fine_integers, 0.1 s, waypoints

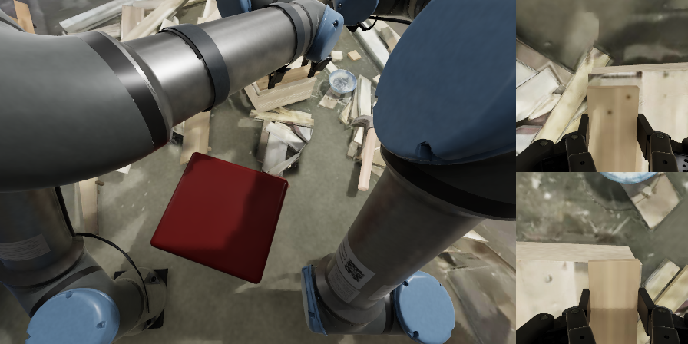R 656 -207 129, -4 4 -100, -94 -33 3, 43. L 609 -73 133, -4 3 -100, 94 33 -2, 44. Camera 113 -4 647, 34 -4 -94, -5 -100 2
65602,-20712,12900,-25498,18138,937,4341,60913,-7252,13325,-17899,-25211,-104,4374

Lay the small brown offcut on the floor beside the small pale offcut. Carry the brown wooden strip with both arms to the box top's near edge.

65274,-20782,12746,-25562,18001,833,361,60652,-7316,13262,-17884,-25338,-111,361
